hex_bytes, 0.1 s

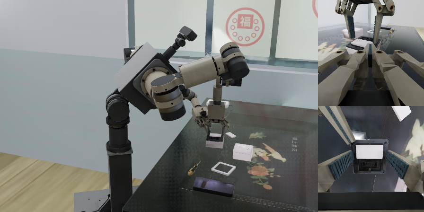R 290 802 1780, 4 98 17, 98 0 -22, 68. L 259 803 1827, 19 27 -94, -98 0 -20, 0. Base. Camera 856, 0 34 94, 100 0 0

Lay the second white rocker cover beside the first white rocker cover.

7FF8008078008008001B57F9800802800800800FFF800800800
